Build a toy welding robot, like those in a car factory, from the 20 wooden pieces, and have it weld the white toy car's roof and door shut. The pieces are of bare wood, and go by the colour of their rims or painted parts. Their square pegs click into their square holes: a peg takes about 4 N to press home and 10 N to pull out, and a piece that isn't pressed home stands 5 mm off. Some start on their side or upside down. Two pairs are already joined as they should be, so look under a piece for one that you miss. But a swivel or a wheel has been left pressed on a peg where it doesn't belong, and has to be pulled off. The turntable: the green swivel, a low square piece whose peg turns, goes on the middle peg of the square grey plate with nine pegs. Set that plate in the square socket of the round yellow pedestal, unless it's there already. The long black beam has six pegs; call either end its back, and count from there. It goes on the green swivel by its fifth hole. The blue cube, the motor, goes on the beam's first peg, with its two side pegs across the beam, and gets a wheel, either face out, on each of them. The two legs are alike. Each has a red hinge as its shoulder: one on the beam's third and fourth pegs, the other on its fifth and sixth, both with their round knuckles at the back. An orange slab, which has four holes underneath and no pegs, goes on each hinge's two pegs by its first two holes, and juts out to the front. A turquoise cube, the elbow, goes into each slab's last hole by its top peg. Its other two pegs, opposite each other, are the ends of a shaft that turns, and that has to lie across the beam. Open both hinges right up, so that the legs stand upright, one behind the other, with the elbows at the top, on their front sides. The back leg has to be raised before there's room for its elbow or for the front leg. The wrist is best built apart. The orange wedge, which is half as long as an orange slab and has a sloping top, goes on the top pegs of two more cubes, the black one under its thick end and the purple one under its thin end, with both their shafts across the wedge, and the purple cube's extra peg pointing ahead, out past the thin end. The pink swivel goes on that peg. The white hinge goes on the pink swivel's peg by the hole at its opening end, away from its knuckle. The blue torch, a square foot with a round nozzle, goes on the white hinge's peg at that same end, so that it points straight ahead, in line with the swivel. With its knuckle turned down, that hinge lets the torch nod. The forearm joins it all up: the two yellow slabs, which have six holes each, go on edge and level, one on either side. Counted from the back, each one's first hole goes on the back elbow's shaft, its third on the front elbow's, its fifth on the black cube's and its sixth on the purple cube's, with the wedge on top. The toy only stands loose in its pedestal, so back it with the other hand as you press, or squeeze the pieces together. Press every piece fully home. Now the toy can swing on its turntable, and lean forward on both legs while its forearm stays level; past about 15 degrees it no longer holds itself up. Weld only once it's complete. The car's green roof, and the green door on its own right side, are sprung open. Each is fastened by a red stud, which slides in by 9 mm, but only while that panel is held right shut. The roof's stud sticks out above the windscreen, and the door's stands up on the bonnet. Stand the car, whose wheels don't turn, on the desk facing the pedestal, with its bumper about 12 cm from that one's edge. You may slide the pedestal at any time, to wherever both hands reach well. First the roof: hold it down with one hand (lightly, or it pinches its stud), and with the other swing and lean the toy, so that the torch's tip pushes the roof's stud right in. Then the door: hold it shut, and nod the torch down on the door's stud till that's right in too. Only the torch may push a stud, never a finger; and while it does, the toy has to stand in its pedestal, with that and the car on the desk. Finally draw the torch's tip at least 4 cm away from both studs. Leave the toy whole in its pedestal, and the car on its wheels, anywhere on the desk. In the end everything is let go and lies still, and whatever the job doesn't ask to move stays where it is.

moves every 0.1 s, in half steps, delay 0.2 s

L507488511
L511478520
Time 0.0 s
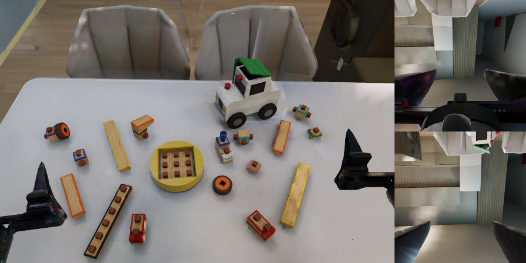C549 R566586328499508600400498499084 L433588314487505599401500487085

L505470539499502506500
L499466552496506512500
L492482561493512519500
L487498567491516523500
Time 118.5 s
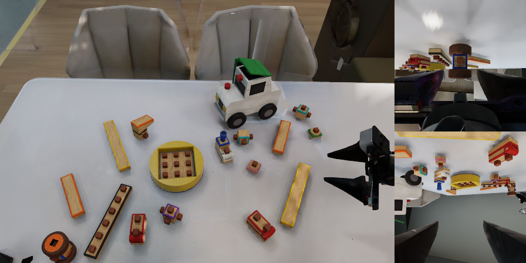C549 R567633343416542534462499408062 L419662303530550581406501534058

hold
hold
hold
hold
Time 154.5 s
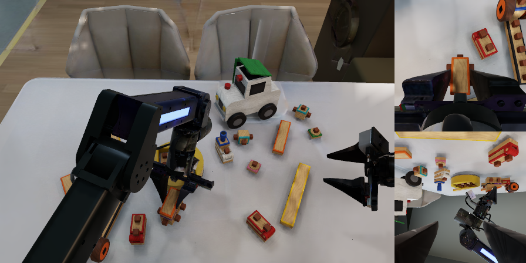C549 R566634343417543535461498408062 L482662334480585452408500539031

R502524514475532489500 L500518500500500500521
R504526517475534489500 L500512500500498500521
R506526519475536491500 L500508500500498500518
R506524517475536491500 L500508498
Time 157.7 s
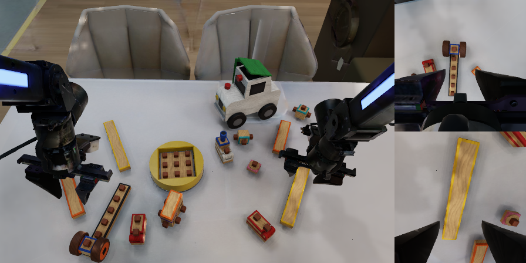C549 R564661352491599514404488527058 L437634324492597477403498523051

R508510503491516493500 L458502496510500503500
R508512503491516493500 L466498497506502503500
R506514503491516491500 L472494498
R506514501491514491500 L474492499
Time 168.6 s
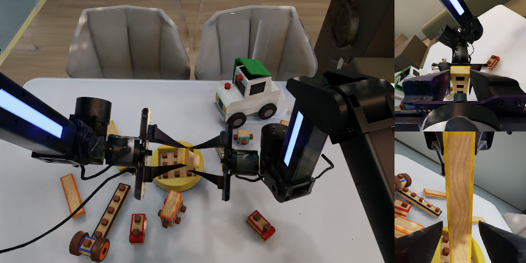C549 R493641353402511514507450586049 L493620342593533514494552415031

hold
R515498496 L486494496
R529498494 L473490494
R547494494 L476496497500504498490
R556492491 L488504502504508499490
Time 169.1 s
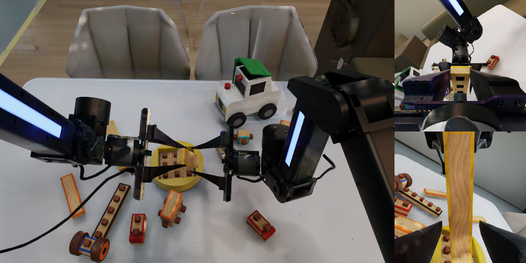C549 R495641353402511515507451587050 L492620341593533513494552415031

R564492488503498494500 L504508503512514500490
R571492485506498489500 L510512501518518500490
R556494487506498489500 L512508500518516498490
R557500483506496485500 L514510498518518498490
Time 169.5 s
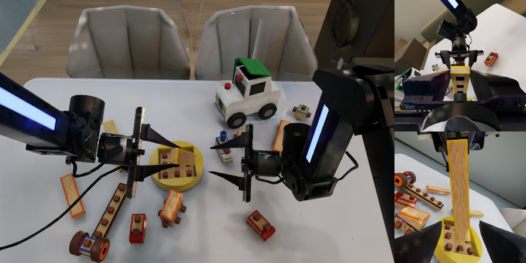C549 R507639352402513516507450587050 L490620342594533511489557418031

R563498480506496483500 L514510500518520498490
R569498481506496483500 L514510500518520498490
R568500477506496483500 L516510498520520499490
R570498475507496481500 L518512500522522499490
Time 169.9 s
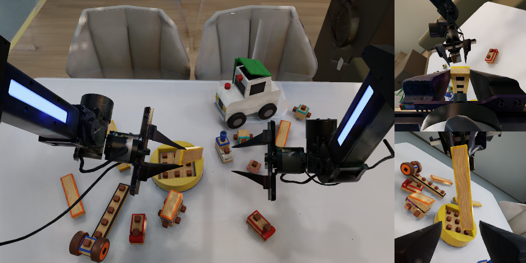C549 R517638351404521517503447585050 L492622343594533505481565426031

R567496479507496481500 L516512500520520499490
R569496479507498481500 L514512498519520496490
R572496477507498481500 L514510498521522497490
R569494481506498483500 L514508498520520499490
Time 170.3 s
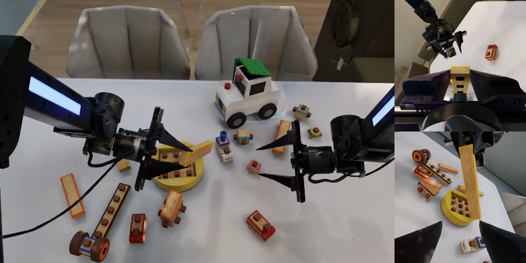C549 R531637349407531517497444583050 L495625343594533498472575439031

R567494481507496481500 L514510498520520499490
R569492481507496481500 L514514500520520499490
R567492483505496480500 L512516498518520500490
R567492481504498482500 L514518498520520501490
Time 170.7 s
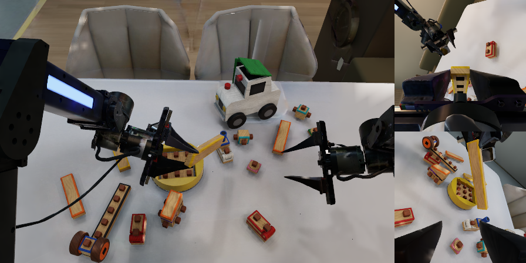C549 R547636346412542520490441580050 L498627344594533490466583456031

R569490481504498482500 L516518500522522501490
R561492484504498484500 L514516500520520501490
R546492486503496490500 L512516498522522501490
R538492487501496494500 L514520498526526501490
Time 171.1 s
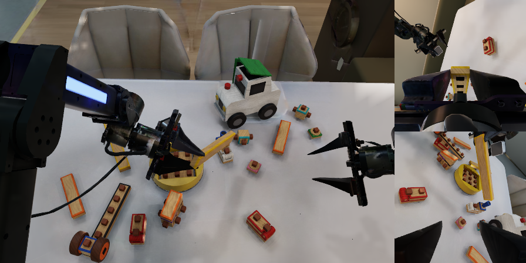C549 R559635344417551522484440579050 L501629345592535483461588471031

R521494491 L516524498528528500490
R505498493 L519524496530530500490
R497500496 L518526498530530502490
R497500496 L518526498530530502490
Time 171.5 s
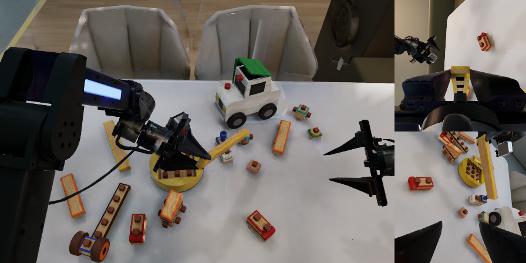C549 R567634343420555522480440577050 L504633345588539475458591496031

R497500496 L516524498528528500490
R497500496 L514522498528528500490
R497500496 L514524498530528502490
L516526498530530502490
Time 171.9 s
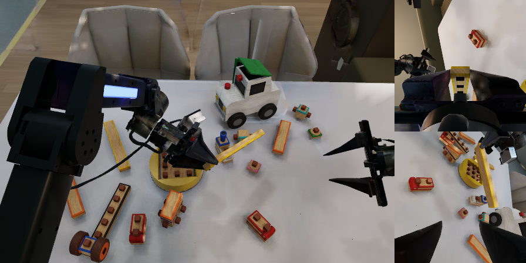C549 R567634343419555522480440577050 L508638346583546468460589522031

L514528500530530502490
L512526498528530502490
L512526498528528500490
L514526498528528500490
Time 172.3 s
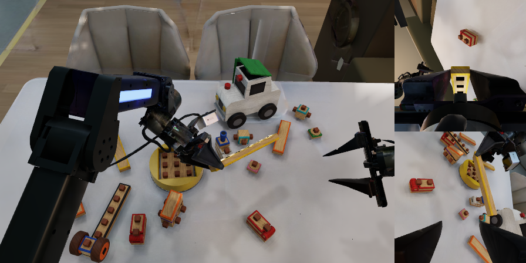C549 R567634342419555521480440578050 L511642347576554464465581547031

L514530500528530502490
L514530500530530502490
L510530497528530502490
L510528499528528500490
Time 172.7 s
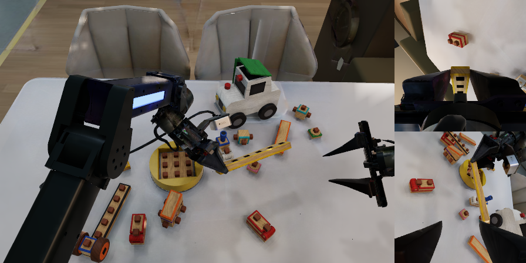C549 R567634342419555521480440578050 L514647348569562462476569568031

L510528499530528500490
L512530502530528500490
L512532502530530502490
L512534502530530502490
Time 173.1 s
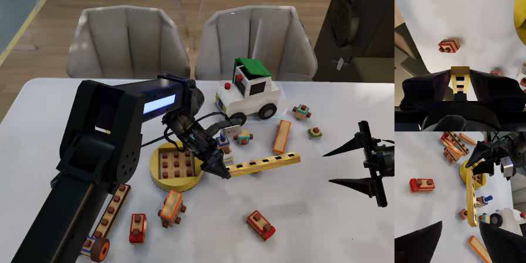C549 R567634342419555521480440578050 L516651348563569463488555582031

L510532501530528502490
L508532501530528500490
L506532499528528500490
L508528503530528500490
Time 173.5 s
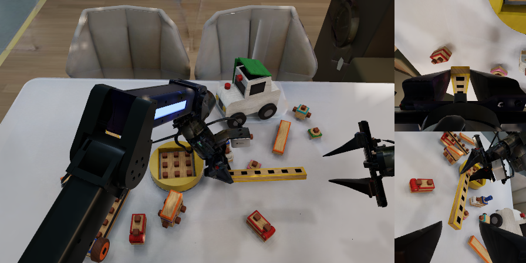C549 R567634342419555521480440578050 L518658349555577468506535594031

L508528503530528500490
L508528503530530500490
L506526503530528500490
L504526501528526502490
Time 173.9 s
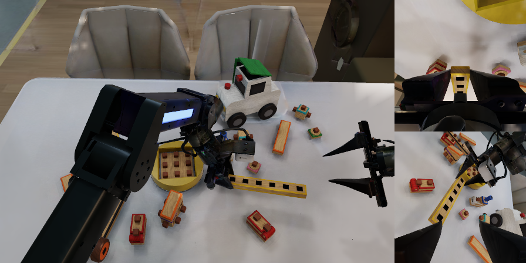C549 R567634342419555521480440578050 L519664350549583475524515596031

L504528503518516500490
L502530500508508499490
L499530496
L495532491
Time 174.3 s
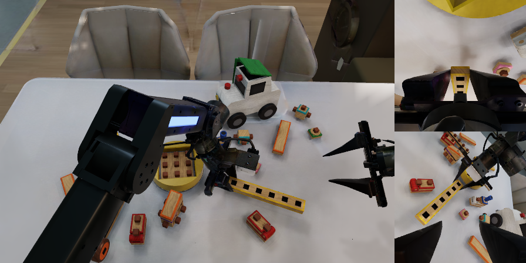C549 R567634342419555521480440578050 L521668351546587482537499593031

L495528491
L497524494
L499520496
L498518498
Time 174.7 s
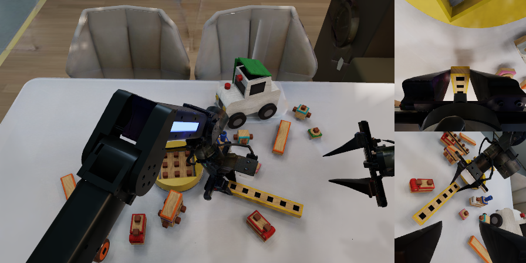C549 R567634342419555521480440578050 L520673350546587482538499592031

L497518496
L497514496
L497508496
L497506496
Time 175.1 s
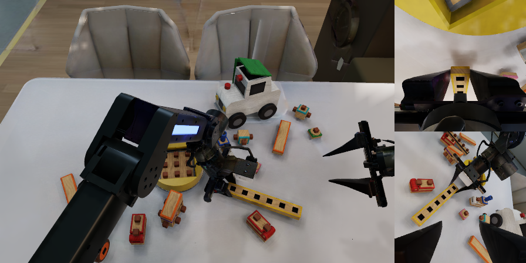C549 R567634342419555521480440578050 L520675350546587482538499592031

L497506496
L497506496
L497506496
L499504496
L499500496
hold
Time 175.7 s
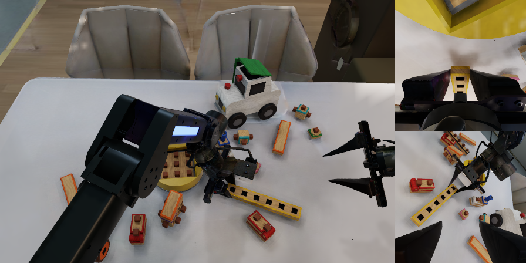C549 R567634342419555521480440578050 L520676350546587482538499592031

hold
hold
R486506498 L502500498498500500521
R474512497502498500500 L502500498500500500521
R466514499515492496500 L500500500500500500517
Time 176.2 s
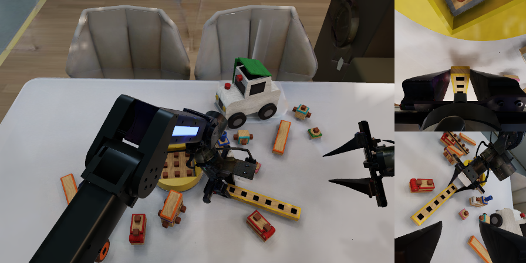C549 R567634342419555521480440578050 L520676350546587482538500593031

R467512504527488492500
R463510505536484491500
R461512505540482489500
R459514505540480489500 L492486503
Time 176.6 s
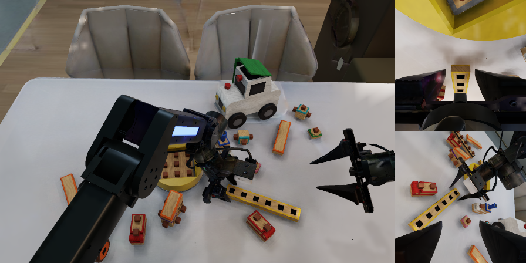C549 R560638340420556520472435571050 L520676350546587481538500593050

R459514505542480489500 L485470506
R465510505540482491500 L477448505
R469508508538484491500 L471434502
R477504509531486492500 L476440499
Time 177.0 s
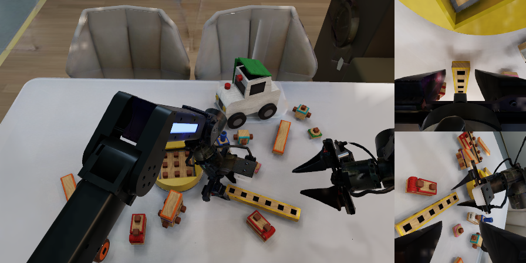C549 R552641338421557521461426554050 L520674350546587481538500593050

R475504509529488494506 L474440495
R473506506527488494506 L469438490
R471506506529486492500 L467432490
R475508507529486492500 L465432491
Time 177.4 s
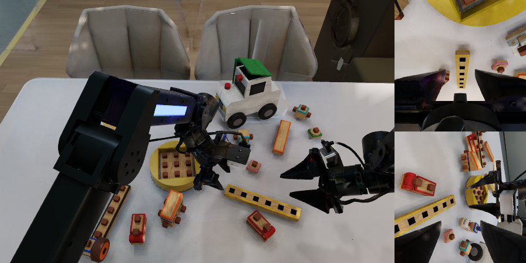C549 R545644337421557523452419535054 L514660350546587482537500593050

R477508507529486492500 L461434487
R477508505529486492500 L462434485
R473510504529486492508 L460436485
R471510504530488490508 L458438484
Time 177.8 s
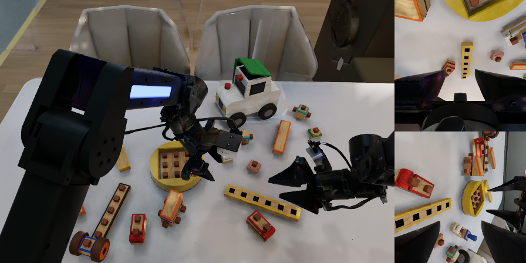C549 R541646337421557524447418520056 L509648349546587482537500593050

R471510504530488490505 L456438482
R473508506529488492505 L452440479
R475508507529486494500 L450442479
R475506507529486492500 L448444479
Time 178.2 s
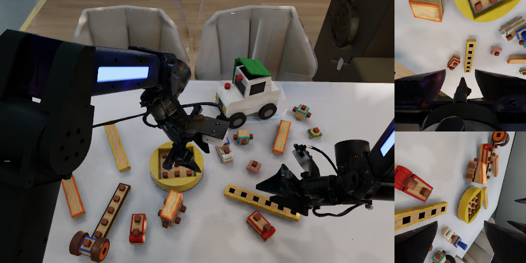C549 R535648335422557526441419502063 L501636347546587482537500593050

R473506504529486492505 L445450476
R471506504529486492505 L443454474
R471506504531488492500 L441456474
R473506506531488492505 L437462473498502502500
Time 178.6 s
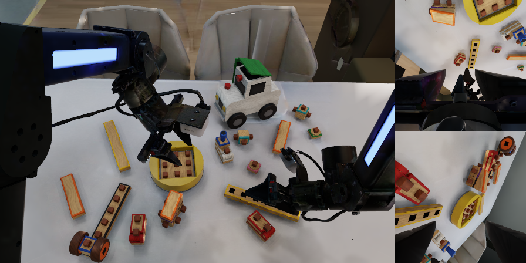C549 R529651334422557527438423483070 L490624344546587482537499593050

R473504508531486494500 L431470471
R473504506529486494500 L430476468
R471504504529486494505 L425486470
R469506504531488492505 L425494470
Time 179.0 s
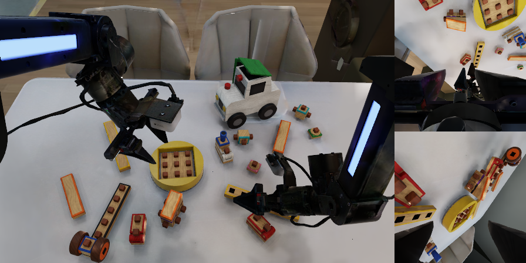C549 R523653333422556528437430466075 L478617340547587482537500593050

R469506504531488492500 L423500470
R471504506531486494500 L425508470
R473502506529486494500 L425516470499504504500
R473502506529486494500 L427520470499506504500
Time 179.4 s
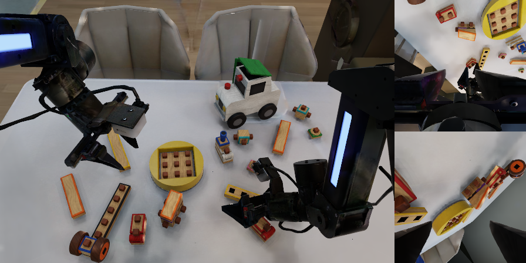C549 R518656332423556529437439452080 L466616336547586482536500593050

R483498506521492497500 L454512480
R481498506521492497500 L456518480
R473502504525490495500 L447526475
R467504504529488496500 L431534473
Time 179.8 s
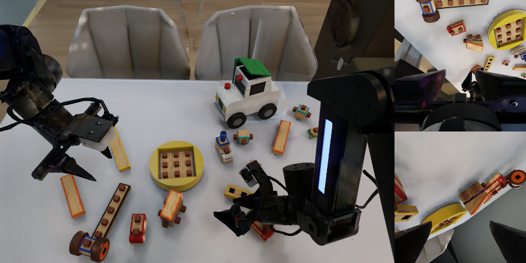C549 R513658332422555530440449438080 L453619331546587482537500593050

R479498507521492497500 L456524482
R481496508521492497500 L458526482
R477500505525490495500 L450534479
R473502502527488496500 L433542473
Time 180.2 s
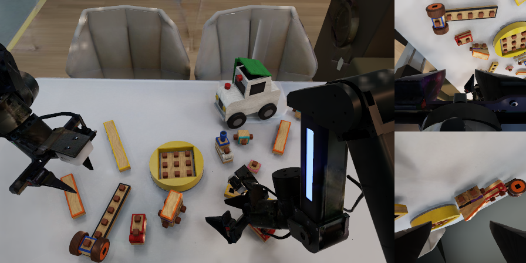C549 R509659331422555531443459429080 L443624328546587482537500593050

R483498506520492499500 L456526480
R479498507521492497500 L458524480
R471502504525490495500 L449530477
R467504502527486496500 L437536473
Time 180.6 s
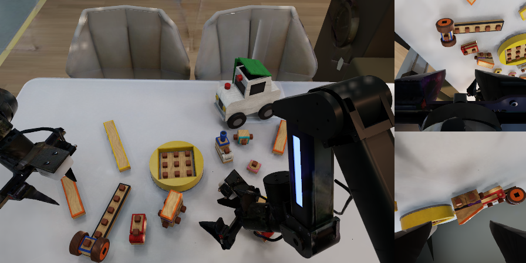C549 R505661331422554532447470421080 L434629325546587482537499593050

R465506503531484494500 L445524476
R461506507535482493500 L455512478
R475502505525488495500 L474504486
R479502507518494498500 L489500488
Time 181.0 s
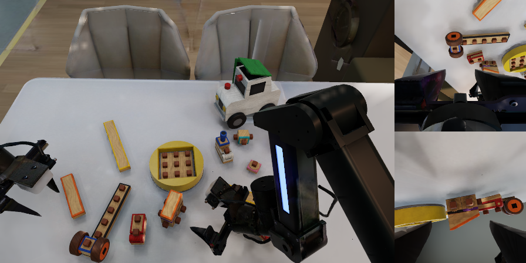C549 R498664330421552533454485413080 L424635322547587482537499593050

R477504509514496500500 L497498490496502501500
R473502506514494500500 L499498490494502501500
R481500508510496499500 L499498492494502501500
R485500508506500501500 L499498492
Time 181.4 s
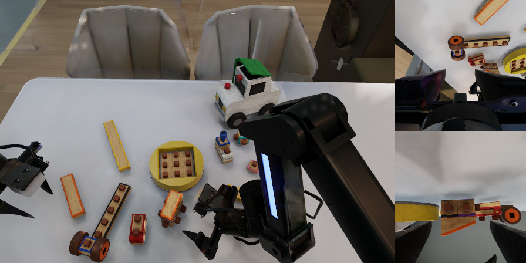C549 R494666330421552533458495409080 L421635321546587483537498593050

R487502506 L499500494
R487502506 L501500496
R487502508
R487502508
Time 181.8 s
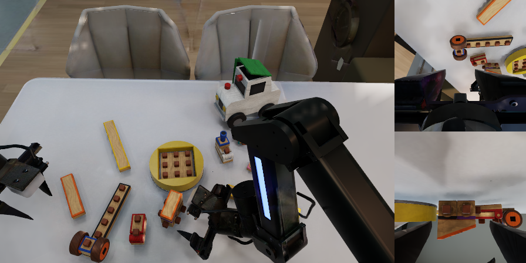C549 R491667331421551534460499408080 L421635320546587481538501593050

R491500505
R496498501
R498496502
R497494504
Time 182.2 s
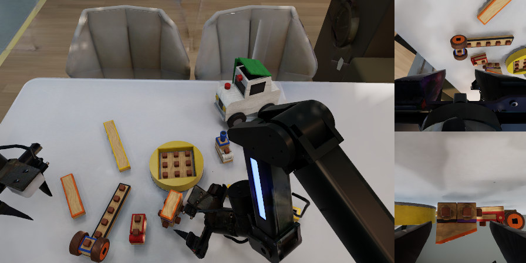C549 R489668332421551534460500408080 L421635320546587480538501593050

R497494504
R498494502
R498494502
R498496502
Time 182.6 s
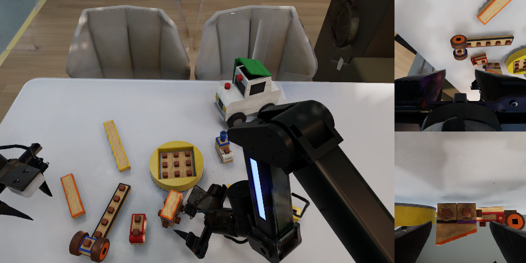C549 R489669332421551534460499408080 L421635320546587480538501593050

hold
hold
hold
R489506505
